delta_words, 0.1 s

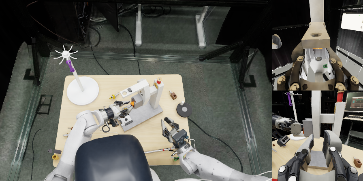R 160 996 334, -55 -28 78, 82 0 57, 19. L -9 1035 427, 84 25 48, -50 -1 87, 32. Camera 1255, 2 90 44, 100 -2 0

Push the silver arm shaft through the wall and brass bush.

R left 4 down 2 tipaway 0 open 1 L left 3 up 4 near 3 tipaway 0 open 1
